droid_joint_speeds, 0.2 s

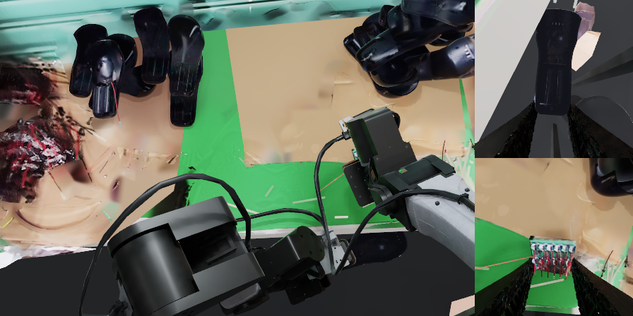R joints 25 83 37 -20 12 -2, 286 -139 37, 45 -3 -89, 36 -91 21, 54. L joints -61 112 20 39 3 5, 143 -54 -68, 24 -56 -79, -92 -39 0, 44. Camera -5 4 850, 35 10 -93, 4 -100 -9

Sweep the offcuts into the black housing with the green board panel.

[0.00, 0.00, 0.00, 0.00, 0.00, 0.00, 0.85, 0.00, 0.02, 0.01, 0.01, 0.00, 0.00, 1.00]
